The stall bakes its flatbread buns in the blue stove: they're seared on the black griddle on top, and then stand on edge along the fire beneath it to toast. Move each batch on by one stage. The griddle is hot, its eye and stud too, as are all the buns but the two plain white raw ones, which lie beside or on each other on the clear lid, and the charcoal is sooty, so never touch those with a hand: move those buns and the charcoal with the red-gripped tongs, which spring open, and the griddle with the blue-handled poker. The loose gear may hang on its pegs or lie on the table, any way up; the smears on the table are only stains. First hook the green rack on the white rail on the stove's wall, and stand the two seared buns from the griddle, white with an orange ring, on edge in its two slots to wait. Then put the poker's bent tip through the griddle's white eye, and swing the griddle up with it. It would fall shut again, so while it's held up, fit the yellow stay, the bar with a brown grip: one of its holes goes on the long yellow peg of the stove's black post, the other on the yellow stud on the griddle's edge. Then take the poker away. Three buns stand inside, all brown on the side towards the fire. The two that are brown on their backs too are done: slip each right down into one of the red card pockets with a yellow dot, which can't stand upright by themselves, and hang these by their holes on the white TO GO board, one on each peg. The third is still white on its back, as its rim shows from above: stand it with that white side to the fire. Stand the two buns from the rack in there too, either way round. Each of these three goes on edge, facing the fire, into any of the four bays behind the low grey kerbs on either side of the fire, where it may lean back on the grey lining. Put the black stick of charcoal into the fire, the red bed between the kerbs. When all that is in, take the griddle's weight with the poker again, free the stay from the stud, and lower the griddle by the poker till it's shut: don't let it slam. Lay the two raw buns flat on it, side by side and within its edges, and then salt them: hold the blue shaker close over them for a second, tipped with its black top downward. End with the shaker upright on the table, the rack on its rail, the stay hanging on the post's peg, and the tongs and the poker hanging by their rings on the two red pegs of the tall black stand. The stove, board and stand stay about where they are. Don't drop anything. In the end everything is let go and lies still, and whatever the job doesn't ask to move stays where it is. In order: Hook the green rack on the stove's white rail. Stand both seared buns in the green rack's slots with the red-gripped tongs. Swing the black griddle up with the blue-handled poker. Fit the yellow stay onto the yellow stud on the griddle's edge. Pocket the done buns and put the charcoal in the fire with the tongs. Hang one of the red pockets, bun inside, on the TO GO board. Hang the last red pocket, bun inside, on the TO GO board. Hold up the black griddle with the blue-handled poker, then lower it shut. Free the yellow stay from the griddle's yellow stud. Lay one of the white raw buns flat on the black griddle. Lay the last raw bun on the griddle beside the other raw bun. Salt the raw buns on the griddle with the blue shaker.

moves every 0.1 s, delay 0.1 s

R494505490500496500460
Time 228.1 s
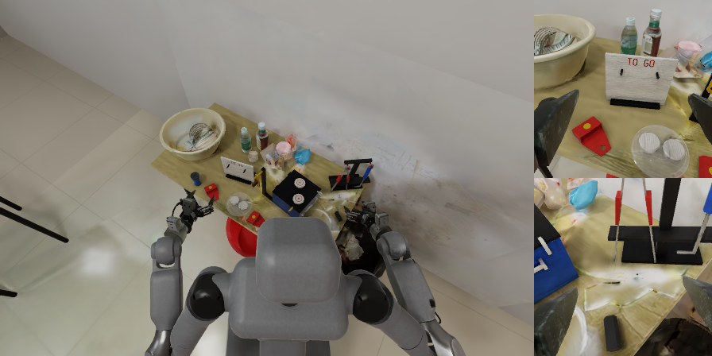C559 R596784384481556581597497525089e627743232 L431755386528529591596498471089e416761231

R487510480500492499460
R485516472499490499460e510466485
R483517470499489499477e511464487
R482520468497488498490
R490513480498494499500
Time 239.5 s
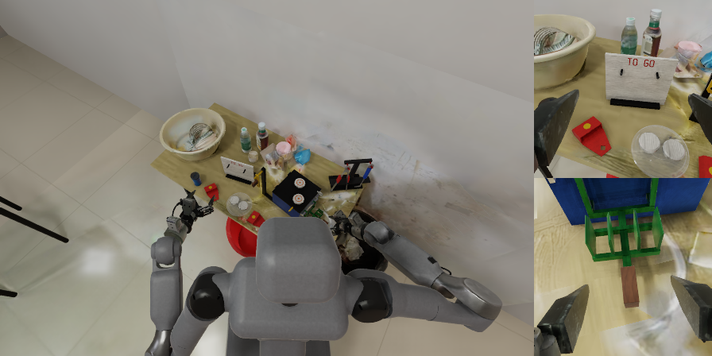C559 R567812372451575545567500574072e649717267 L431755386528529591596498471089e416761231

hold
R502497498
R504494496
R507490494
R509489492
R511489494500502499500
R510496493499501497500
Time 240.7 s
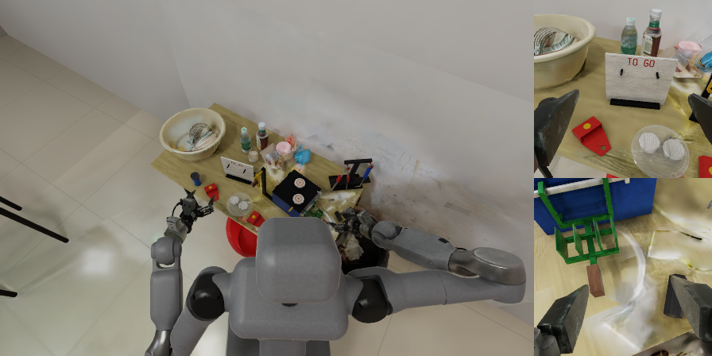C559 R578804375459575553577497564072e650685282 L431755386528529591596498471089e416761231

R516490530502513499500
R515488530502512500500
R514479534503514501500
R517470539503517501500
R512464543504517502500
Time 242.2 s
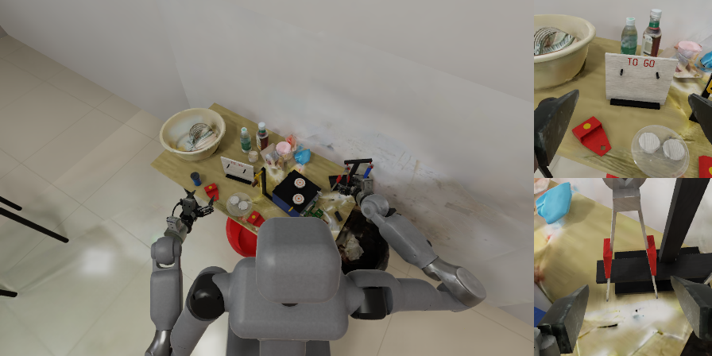C559 R593784411492569572599499512072e647728279 L431755386528529591596498471089e416761231

R500501508500503501500e502493510
R503500508501503500500
R502501506
R500501503
Re502494503
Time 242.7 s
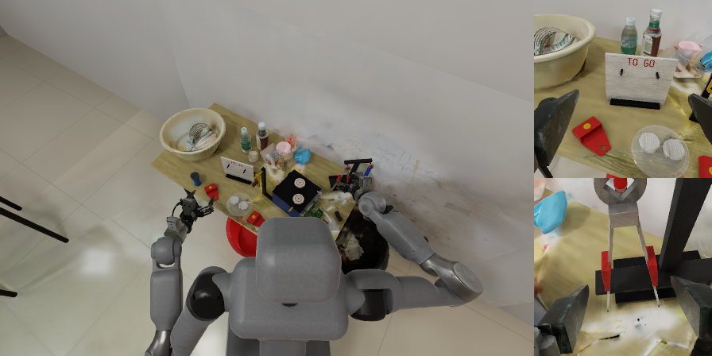C559 R592784415494568573600500508072e646728282 L431755386528529591596498471089e416761231

Re502493502
R503500499
R503500500
R502501500
hold
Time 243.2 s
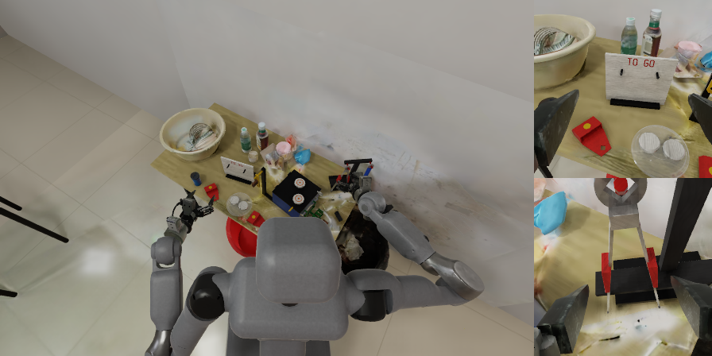C559 R593784415494568573600500508072e647727283 L431755386528529591596498471089e416761231

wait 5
R500504505
R500508509
R498510510
R498506506e500495508
R498505504e502491508
R500504505
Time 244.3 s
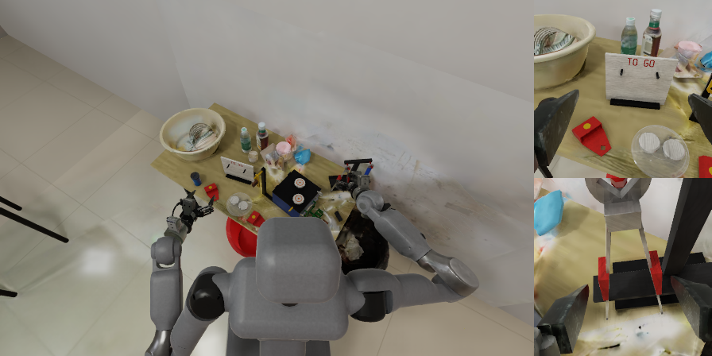C559 R592788418494568573600500507072e646729286 L431755386528529591596498471089e416761231

R500505506
R498505506
R498506505e500496508
R498505504e501494508
R500502502
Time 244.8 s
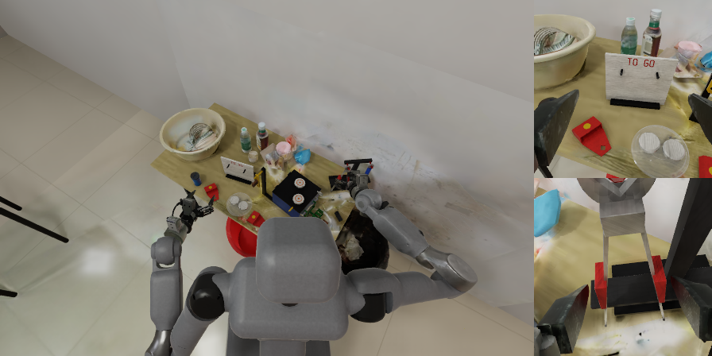C559 R592790421495568573600500507072e645728289 L431755386528529591596498471089e416761231

hold
hold
hold
R500500500500500500472
R500500500500500500472
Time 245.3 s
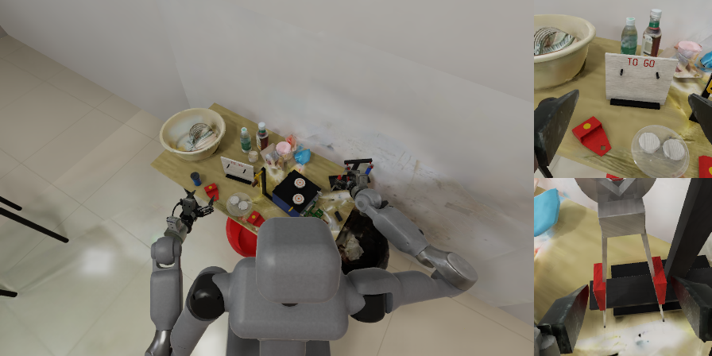C559 R592790421495568573600500507069e646728290 L431755386528529591596498471089e416761231

R500500500500500500479
R500500500500500500493
hold
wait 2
R500497496497500500500
R500495492495500500500
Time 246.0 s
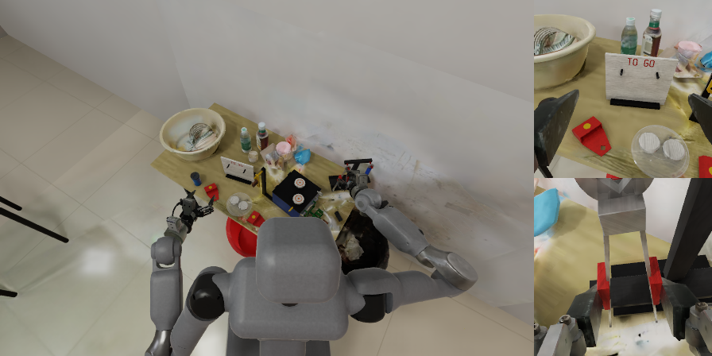C559 R592790421495569572600500507047e646727290 L431755386528529591596498471089e416761231

R501494489494500499500
R502494488494500499500e504485503
R501492489494500499500e504483504
R503492489494499498500
R501492490496499499500
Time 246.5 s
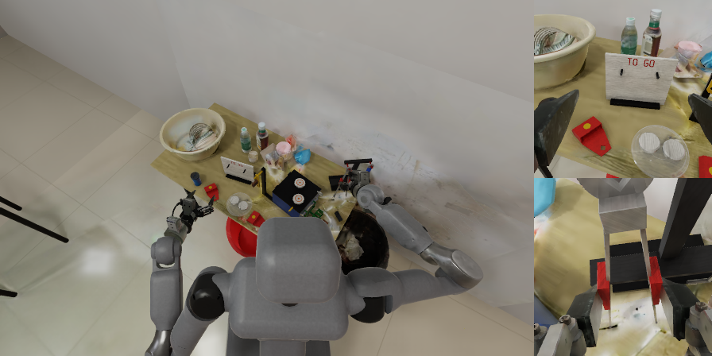C559 R593789415495577564600500507047e647722290 L431755386528529591596498471089e416761231

R502493489497500499500
R500491482503500500500
R499488476508499502500e512462472
R497488467511498502500e512450464
R496487465514499502500
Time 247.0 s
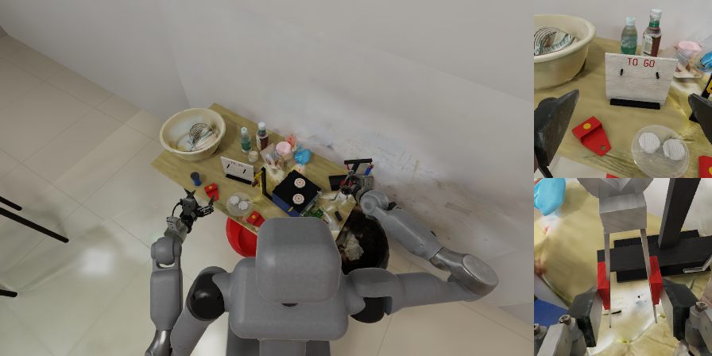C559 R592783407493573568600502507047e650712284 L431755386528529591596498471089e416761231

R494493471509498501500
R491494470509498501500
R489483472516499503500
R484485465516497503500
R483487465516497503500
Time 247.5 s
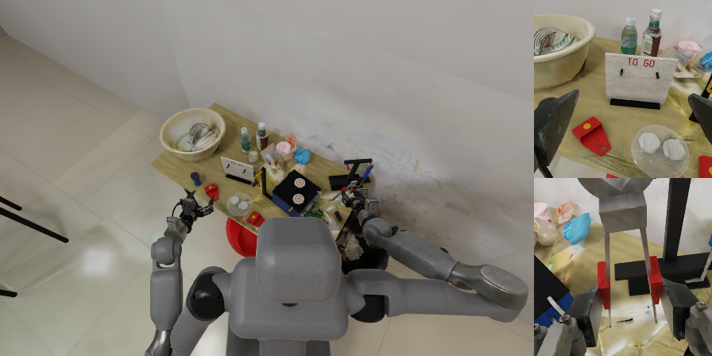C559 R589773395490550586599503510047e651694272 L431755386528529591596498471089e416761231

R479487468516498504500
R476489468515498504500
R471492473513498504500
R468495478511498504500
R470496484510498503500
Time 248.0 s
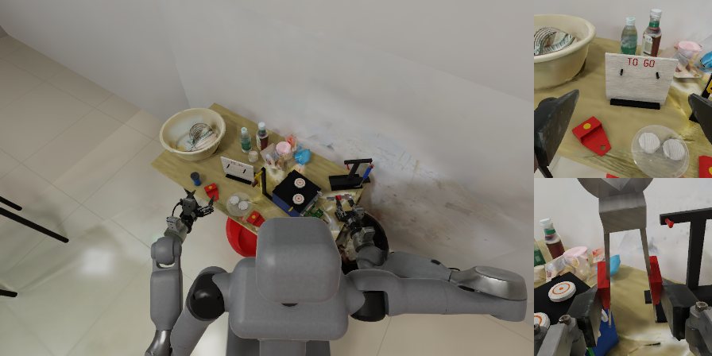C559 R577763383485520597599503515047e651693273 L431755386528529591596498471089e416761231

R468499487510498503500
R465501489511497503500
R465503491510497503500
R466506491511498503500
R464507490513497503500e485563497
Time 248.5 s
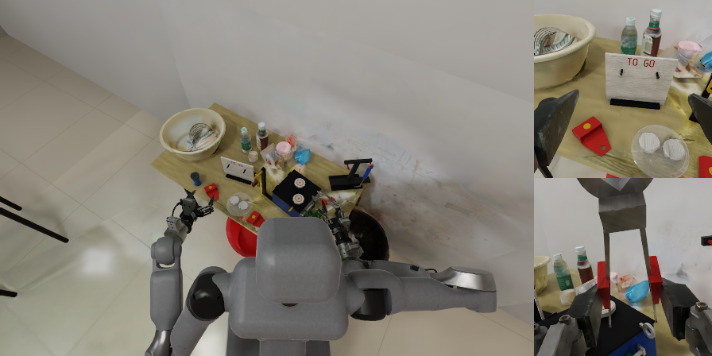C559 R561760378479498598598502521047e650715278 L431755386528529591596498471089e416761231

R472510491510497503500e485550493
R479513493509498502500
R479512494509498502500
R481513495507498502500
R484511496506498501500
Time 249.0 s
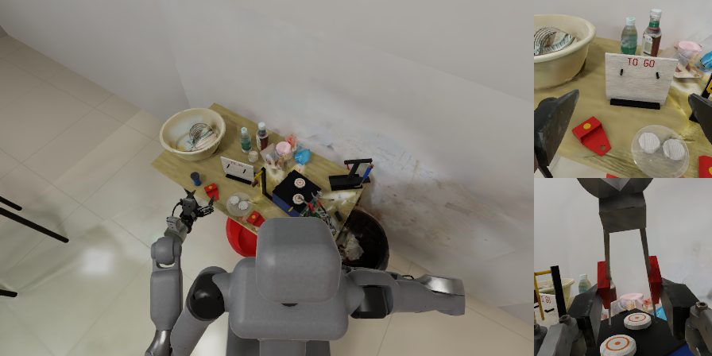C559 R547763374474478594596501527047e643737277 L431755386528529591596498471089e416761231

R491507498503499501500
R495508499502499501500
R496509498
R497511499501500500500e494510494
R497508499502499500500e494509494
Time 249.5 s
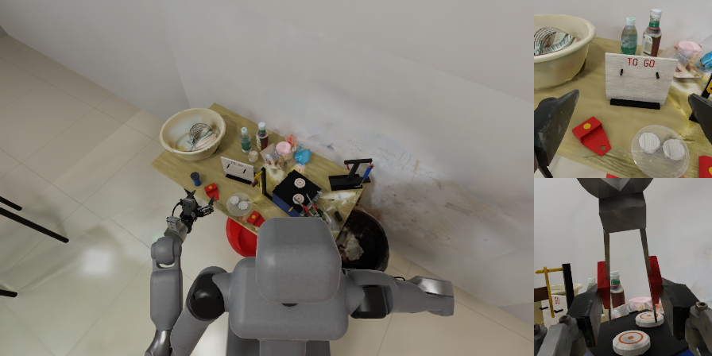C559 R543767373472473592596500529047e639745277 L431755386528529591596498471089e416761231

R498507499
R498507499
R497507499501500501500
R498504500
R499502500
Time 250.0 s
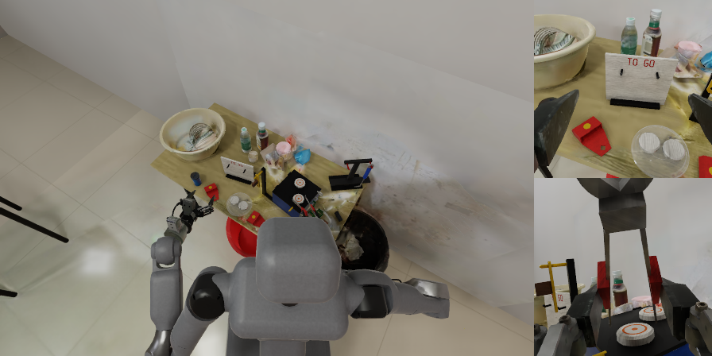C559 R542771372471471591595500530047e637748275 L431755386528529591596498471089e416761231

hold
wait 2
R500504500501500500500
R500507501
R501509501
R500507501501500501500
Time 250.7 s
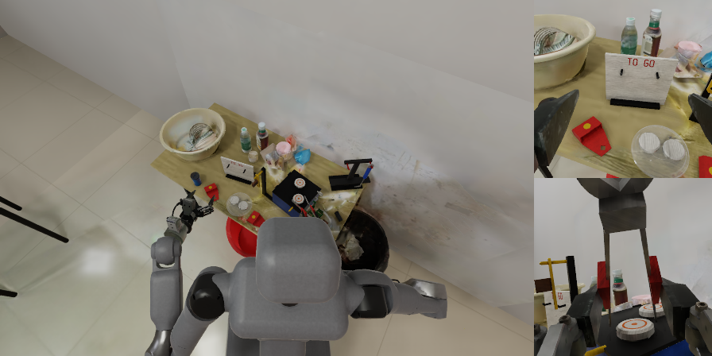C559 R541773372471470591595500530047e636750275 L431755386528529591596498471089e416761231

R500508500
R500509500
R500507500
R500503500
hold
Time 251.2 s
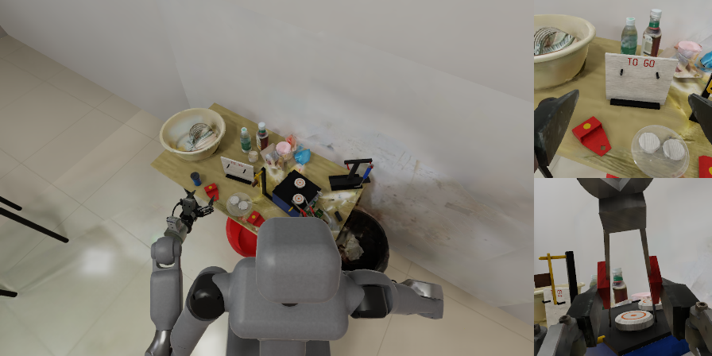C559 R541776372472469591595500530047e634752275 L431755386528529591596498471089e416761231

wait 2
R500500500500500500488
R500500500500500500488
R500500500500500500491
R500500500500500500492
R500500500500500500492
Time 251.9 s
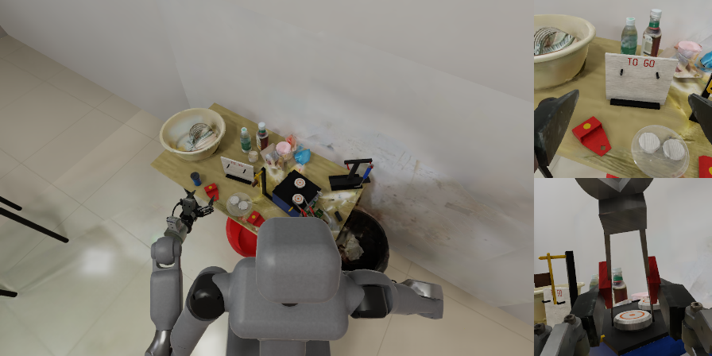C559 R541776372472469591595500530044e635751275 L431755386528529591596498471089e416761231

R500500500500500500492
R500495500
R500490500
R501482500500496495490
R502477500501493490490
R505477499502491486490
R505481498502490485490
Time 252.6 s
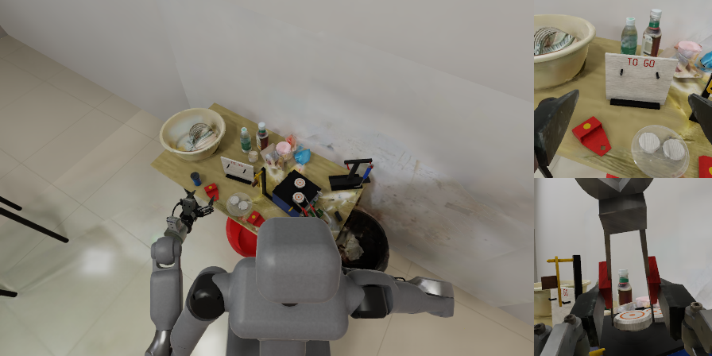C559 R541770372463472588593491536044e640742276 L431755386528529591596498471089e416761231

R508486498502489484490
R508489498502489484490
R509491499502489484490
R508492499501489484490
R509492499502490484490
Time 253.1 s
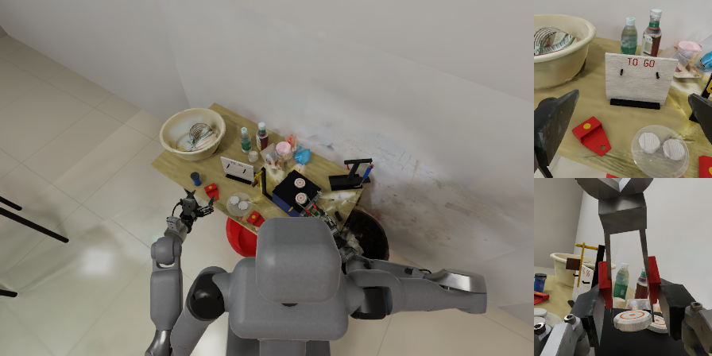C559 R544765370439484578578467554044e649718277 L431755386528529591596498471089e416761231

R509492499502490484490
R509493500502490484490
R509492500502490484490
R509494500502490484490
R509494501502490484490
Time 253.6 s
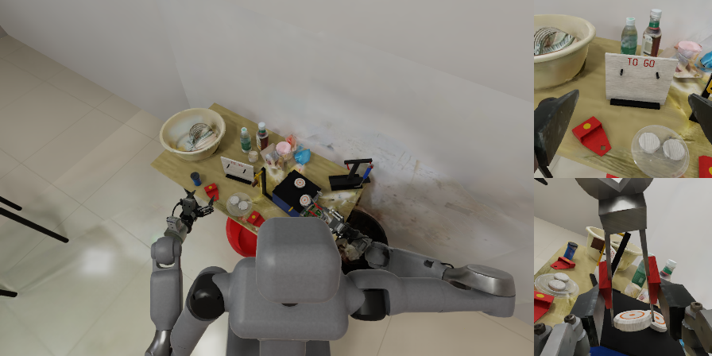C559 R547763368423503564554448566044e651698274 L431755386528529591596498471089e416761231

R510495502502490484490
R509495501503490484490
R509496502502490484490
R509497502502490484490
R510497503502490484490
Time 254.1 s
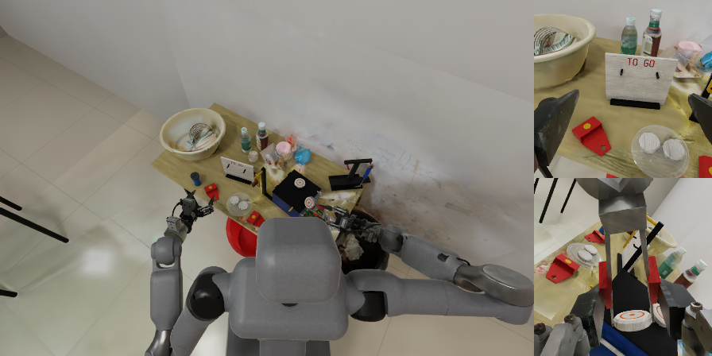C559 R550763366416525548523436573044e650686270 L431755386528529591596498471089e416761231

R509498503502490485490
R509497503502490485490
R508498503502490484490e500498501
R507498503502490484490
R507500502502489485490
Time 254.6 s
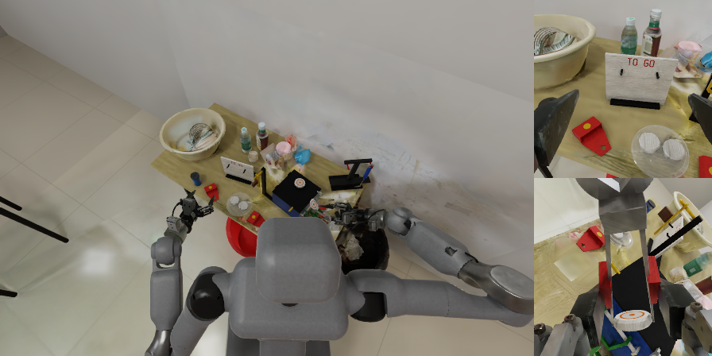C559 R554765365419549532489434574044e650685269 L431755386528529591596498471089e416761231

R505500503502489486490
R505500504502490485490
R504502504502490485490
R503503503502489486490
R502508503501489487490
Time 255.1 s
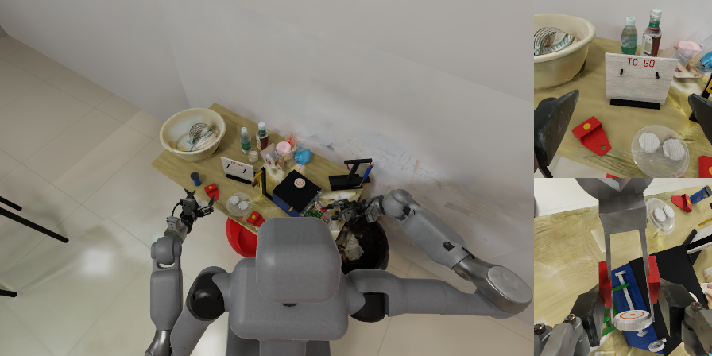C559 R558768364432571516456442569044e651695273 L431755386528529591596498471089e416761231

R501510504501491489490
R499506504501494493490
R498505504501497496490
R499506503501498497490
R500508501500498497490
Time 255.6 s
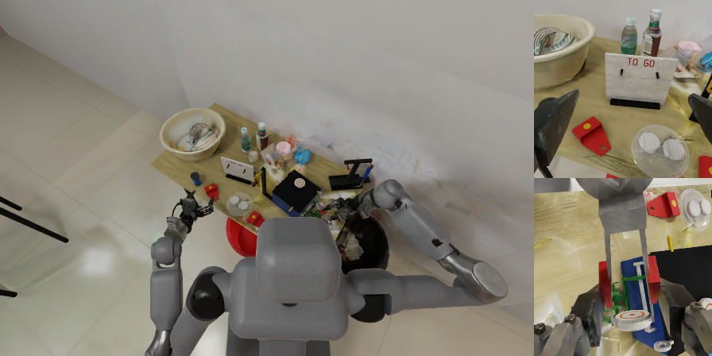C559 R559773365442581509439450562044e651711281 L431755386528529591596498471089e416761231

R500507500
R500507500500499498490
R500507500500498498490
R499507500500498498490
R500504501
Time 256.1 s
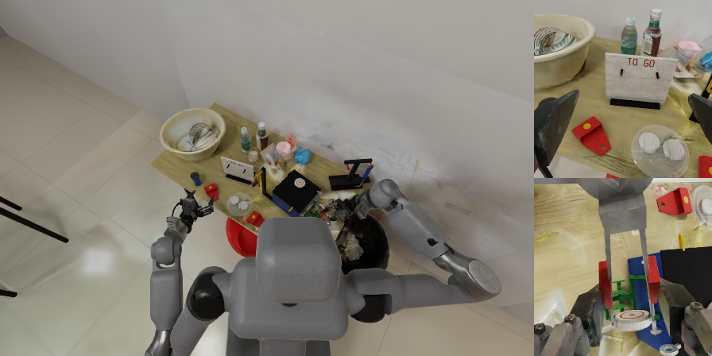C559 R559777365446584507435453560044e650714283 L431755386528529591596498471089e416761231

hold
hold
hold
R500506500
R500512500500501501490
R499509499
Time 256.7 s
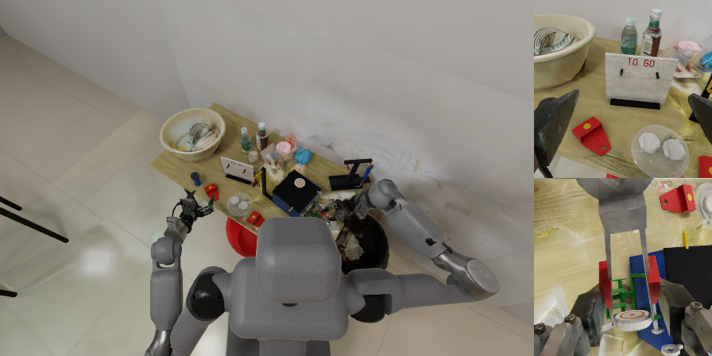C559 R559779365446584508435452559044e650715283 L431755386528529591596498471089e416761231

R501509498
R501509500
R501510499
R500506499
R500505499
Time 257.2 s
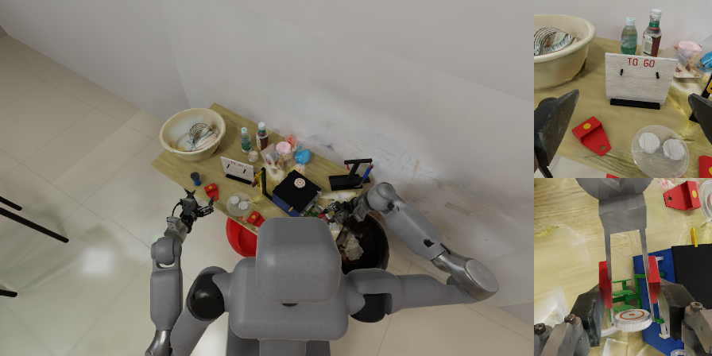C559 R560784365446584508435452560044e650716283 L431755386528529591596498471089e416761231

R499506499
R499508499
R499508499
R500505500
R500502500
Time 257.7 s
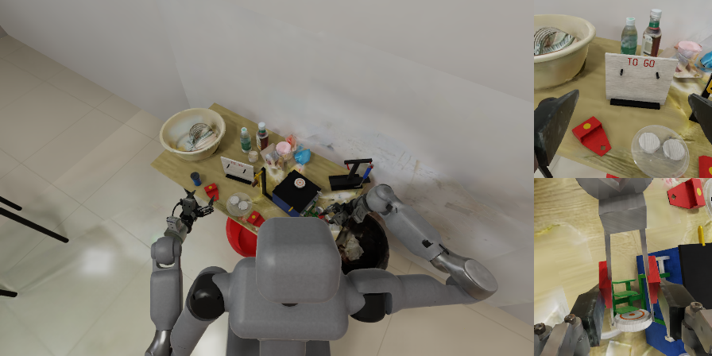C559 R559787365446584508435452560044e649717283 L431755386528529591596498471089e416761231

R499500500
hold
hold
R500500499500500500514
R500500499500500500506
hold
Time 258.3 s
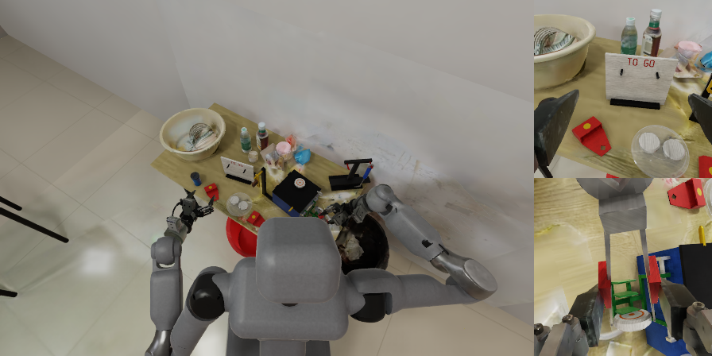C559 R559787365446583508435452560049e649717283 L431755386528529591596498471089e416761231

hold
hold
hold
R500494495
R499489491
R499482491
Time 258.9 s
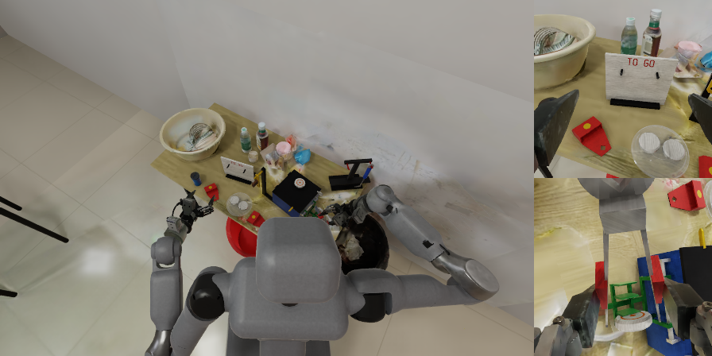C559 R559786363445583508436452560052e650715282 L431755386528529591596498471089e416761231

R500477493
R501473500499502504500
R501472505497504508500
R504477511495506512500
R505481514493507515500
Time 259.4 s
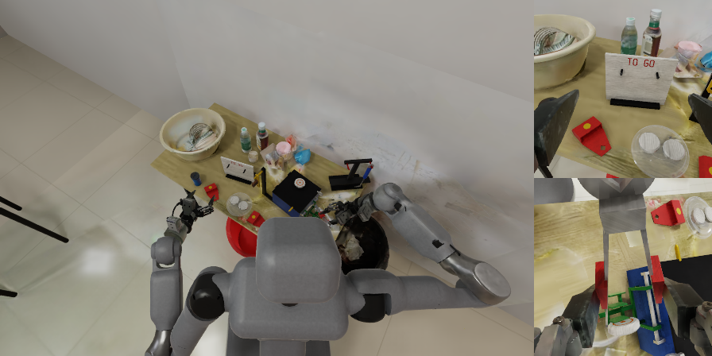C559 R558774361438578506442449564052e651709279 L431755386528529591596498471089e416761231

R506488516493507515500
R505492516493507515500
R503494516492508516500
R503495516492508516500
R503495516492507516500
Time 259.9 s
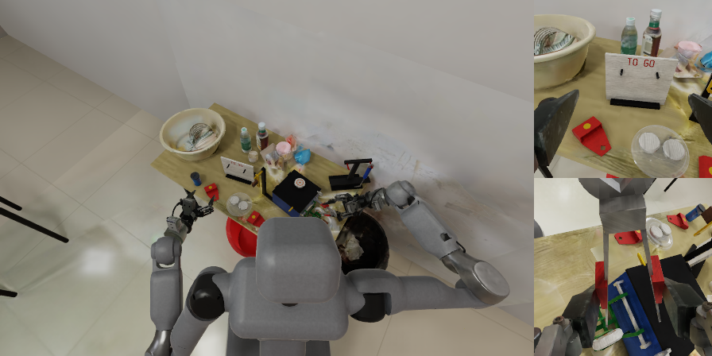C559 R559767368419558506466445576052e651710279 L431755386528529591596498471089e416761231

R503495516492507516500e496523504
R503497517492508515500e495526503
R502496518492508516500
R501496518492507516500
R501497519493507516500
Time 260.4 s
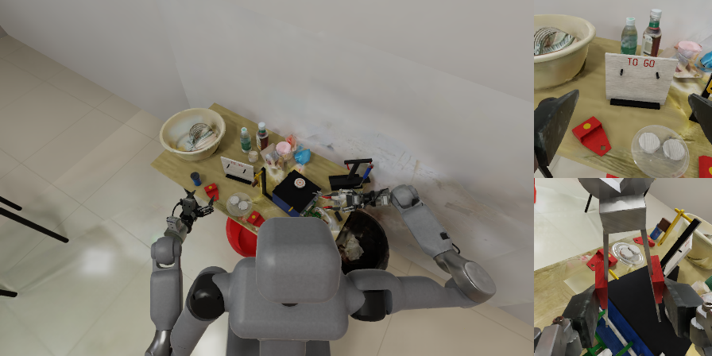C559 R560763377407534511492450586052e649720281 L431755386528529591596498471089e416761231

R500499519492507516500
R500502519492507516500
R498503521492508516500e486536503
R498504522492508516500e484538503
R497503523492508517500
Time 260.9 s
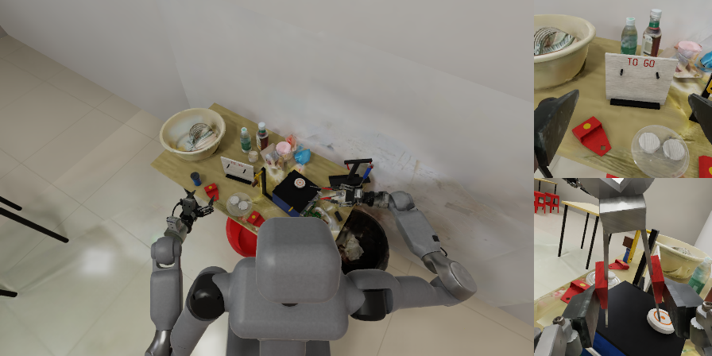C559 R560762387403509521516463591052e644734283 L431755386528529591596498471089e416761231

R497504524492507516500
R496506524492507516500
R496507524493507516500
R496510522493507515500e476535502
R496511518494506513500e476532500
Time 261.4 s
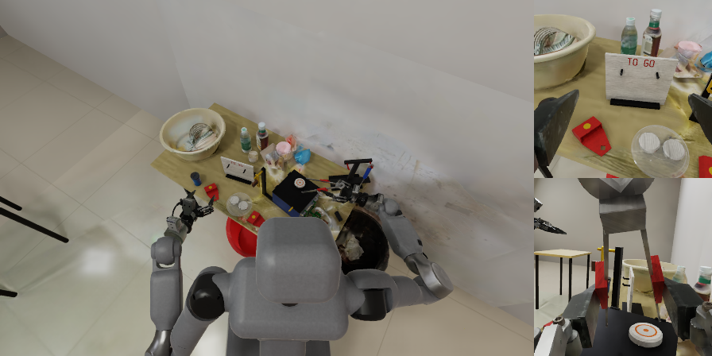C559 R558764398407485534536483592052e636748286 L431755386528529591596498471089e416761231

R498508514495505511500
R500504508497503506500
R500505505498502504500
R500506505499503504500
R499507504498502504500
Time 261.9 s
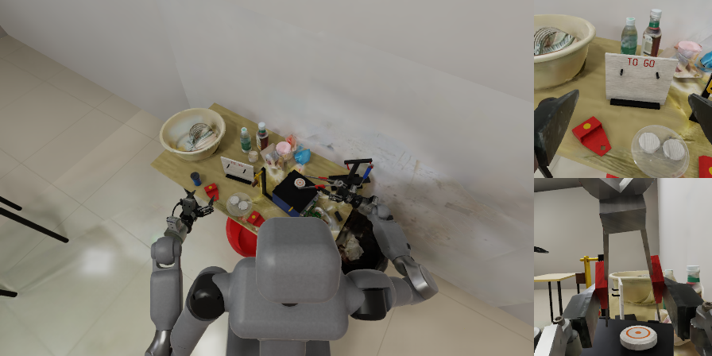C559 R558768403412475541544494590052e628757287 L431755386528529591596498471089e416761231

R500507503498502504500
R500507503498502504500e487513498
R499508503499502504500e486514498
R500504503499501504500
R501502502
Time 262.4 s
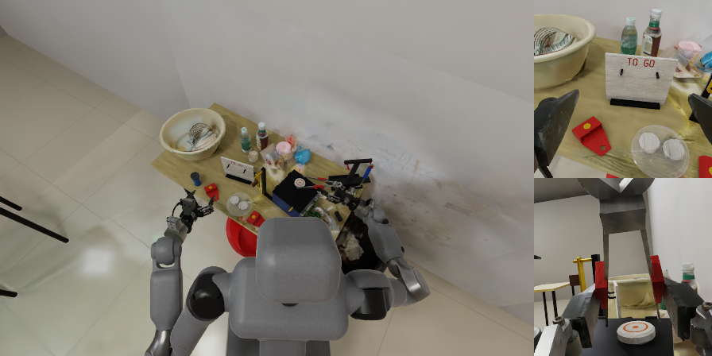C559 R557771405415471544547499589052e624762286 L431755386528529591596498471089e416761231

hold
hold
R499498501
R499498501
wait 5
R501503500
R501506500
R501508501
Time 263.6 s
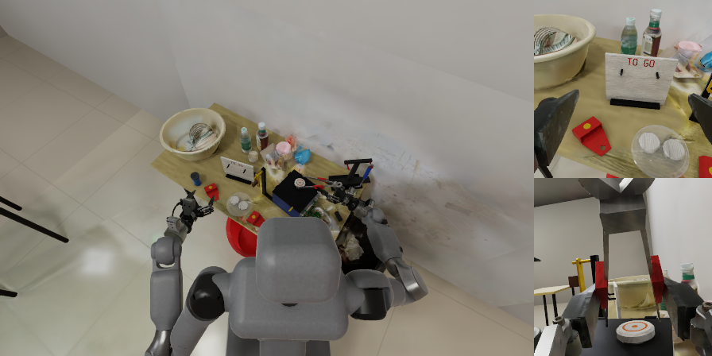C559 R557772405416470544547500589052e623763287 L431755386528529591596498471089e416761231

R500508500
R500509500
R499509499
R499506500e493506499
R499503499e494505498
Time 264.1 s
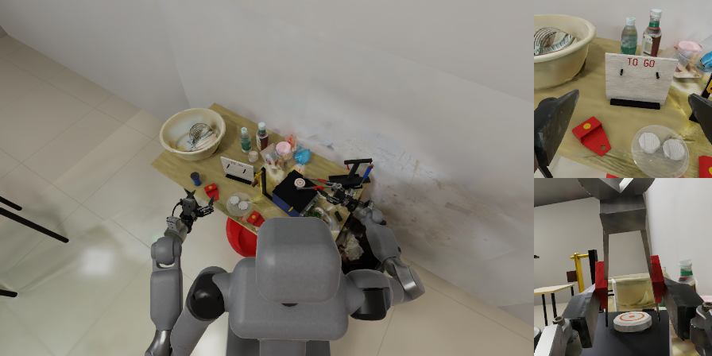C559 R558776405416470544547500588052e621764288 L431755386528529591596498471089e416761231

hold
hold
R500502499
R500502499
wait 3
R500501500500501500484
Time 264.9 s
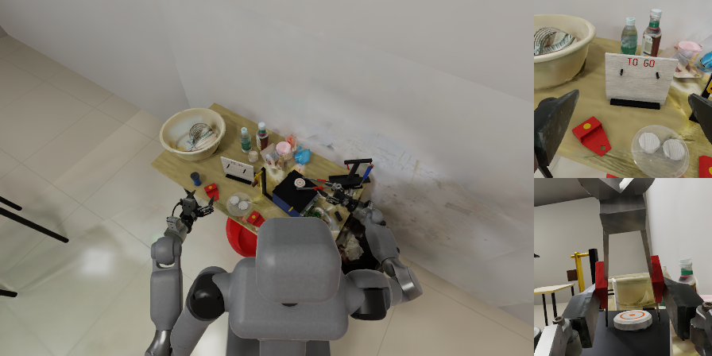C559 R558776405416470544547500588052e620766287 L431755386528529591596498471089e416761231

R500500500500501500484
R499500500501500500487
R499499500501500500492
R500499500500500500492
R500499500500500500492
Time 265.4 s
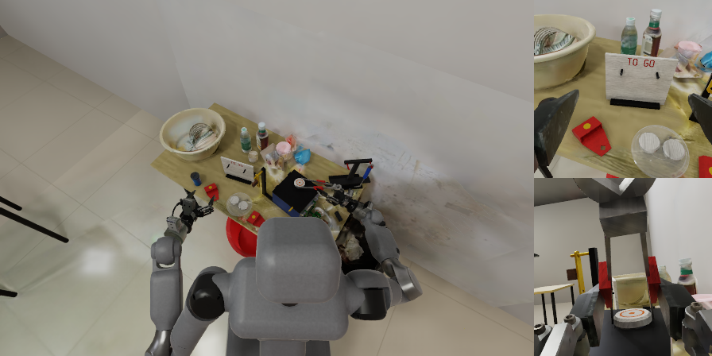C559 R557776405416470545547500588044e620766287 L431755386528529591596498471089e416761231

R501494500
R501489501
R502482500494502500490
R502477498488504501490
R502478492485505501490
R501482490484505501490
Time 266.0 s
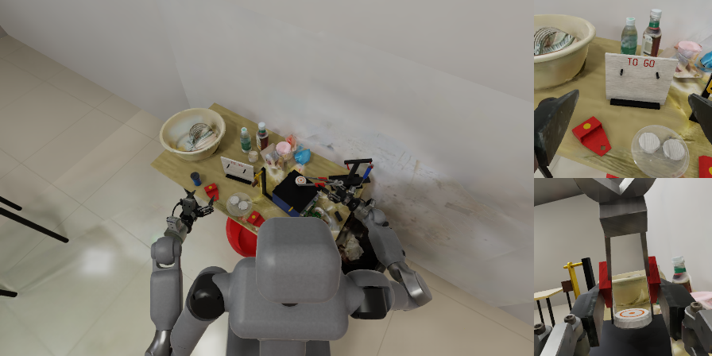C559 R559770406419475553551512585044e626761281 L431755386528529591596498471089e416761231

R501486488484505500490
R501488489484506499490
R501490488483506499490
R500490488483506499490e518469476
R500491488484506499490e516469479
